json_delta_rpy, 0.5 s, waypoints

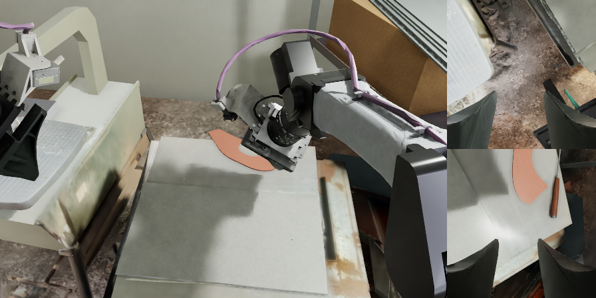R 438 -99 131, 44 31 -84, 88 -32 34, 44. L 267 282 237, 43 -31 -85, -56 -83 1, 53. Camera -102 -62 666, 71 9 -70, 13 -99 0

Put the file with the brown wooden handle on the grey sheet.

{"right": {"position": {"x": 82.0, "y": -4.4, "z": -47.0}, "rotation": {"roll": 21.5, "pitch": 12.1, "yaw": 5.4}, "grip": 0.49}, "left": {"position": {"x": -0.1, "y": 0.3, "z": -0.2}}}
